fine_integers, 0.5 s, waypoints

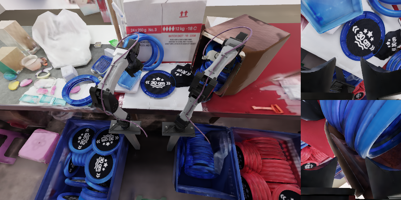R 315 -470 276, 42 -21 -88, 81 -35 47, 65. L 292 107 247, 50 8 -86, 64 -71 30, 57. Camera -299 -40 866, 52 6 -85, 5 -100 -4
31525,-47014,27563,22566,14739,3355,6529,29183,10694,24657,26853,11372,7739,5696

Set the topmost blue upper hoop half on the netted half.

34676,-48974,27460,22407,14713,3192,6428,29176,10670,24650,26851,11372,7740,5626
